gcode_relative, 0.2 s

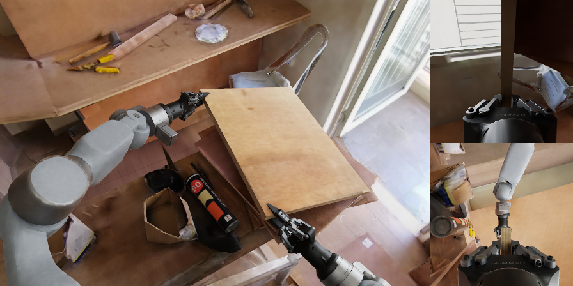R 409 -90 149, 78 61 12, 8 -29 95, 17. L 812 23 151, 62 -73 -28, -8 29 -95, 17. Camera 88 78 869, 60 -7 -80, -11 -99 0

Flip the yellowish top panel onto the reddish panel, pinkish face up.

T1 G91 G1 X-6.1 Y-4.6 Z6.7 A1.4 B0.2 C1.2 S0.0
T2 G91 G1 X-8.1 Y3.1 Z7.5 A1.2 B0.0 C1.2 S2.5
